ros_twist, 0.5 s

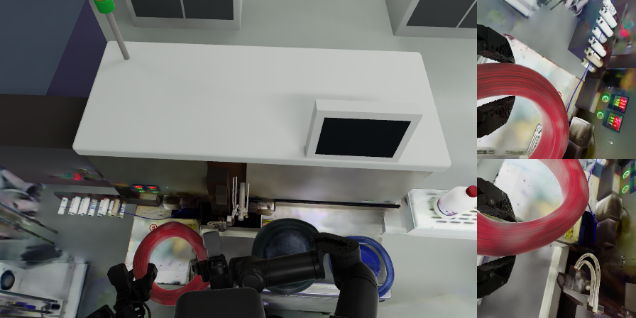R 312 78 148, 40 26 -88, 21 -96 -19, 55. L 287 300 145, 66 12 -74, 29 -95 10, 52. Camera 75 -40 1342, 47 -1 -88, -2 -100 -1

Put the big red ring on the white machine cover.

right_twist: {linear: {x: 0.046, y: 0.038, z: -0.011}, angular: {x: 0.00, y: -0.01, z: 0.08}}
right_gripper: {position: 0.014}
left_twist: {linear: {x: 0.028, y: 0.035, z: -0.010}, angular: {x: 0.00, y: -0.01, z: 0.07}}
left_gripper: {position: 0.011}
